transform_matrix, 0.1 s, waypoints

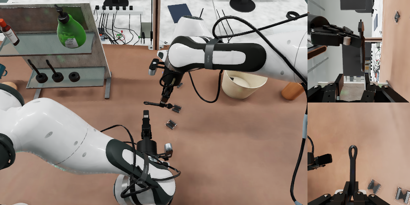R 442 -30 189, -34 24 -91, 91 -16 -38, 11. L 380 35 197, 100 5 1, 1 -1 -100, 42. Camera 14 2 887, 53 0 -85, 2 -100 1
right matrix: 0.242 0.909 -0.339 0.442 0.956 -0.165 0.241 -0.030 0.164 -0.382 -0.909 0.189; gripper: 0.011
left matrix: 0.046 0.010 0.999 0.380 -0.999 -0.007 0.046 0.035 0.008 -1.000 0.009 0.197; gripper: 0.042

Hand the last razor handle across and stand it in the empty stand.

right matrix: 0.194 0.902 -0.387 0.433 0.959 -0.092 0.268 -0.013 0.206 -0.423 -0.882 0.197; gripper: 0.000
left matrix: 0.035 0.006 0.999 0.388 -0.999 -0.014 0.035 0.028 0.014 -1.000 0.005 0.190
